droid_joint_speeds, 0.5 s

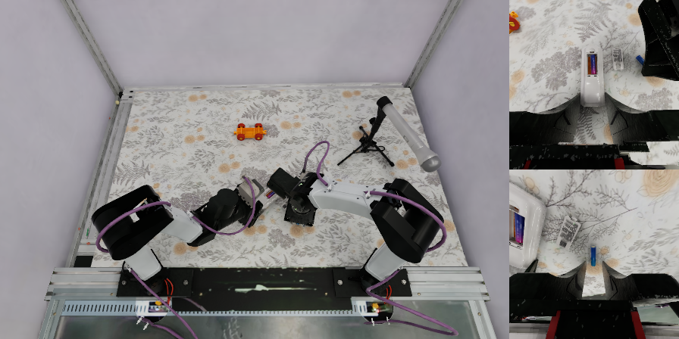R joints 49 93 51 -43 15 64, 182 -113 16, 27 -9 -96, -27 -96 2, 32. L joints -52 95 21 47 -2 -2, 234 17 19, 59 -68 -44, -75 -66 1, 46. Camera -179 -5 954, 50 3 -86, 0 -100 -3

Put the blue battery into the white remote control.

[0.01, -0.01, 0.01, -0.03, 0.00, 0.00, 1.00, 0.00, 0.00, 0.00, 0.00, 0.00, 0.00, 0.99]
